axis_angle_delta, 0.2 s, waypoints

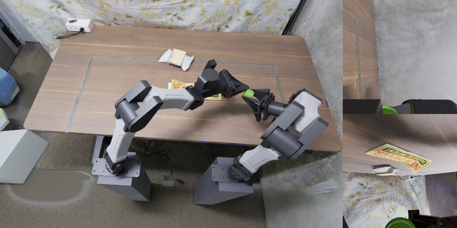R 289 -280 178, 53 71 -47, -78 62 5, 44. L 298 -266 201, 44 -90 -8, -10 -14 99, 5. Camera -177 20 850, 47 1 -88, 5 -100 1

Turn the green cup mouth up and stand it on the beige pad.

right position: -0.1 0.0 -0.1; rotation: -0.65 0.75 0.15 0.4; gripper: 0.0
left position: -0.2 0.3 -1.9; rotation: 0.94 0.32 -0.15 3.3; gripper: 0.0
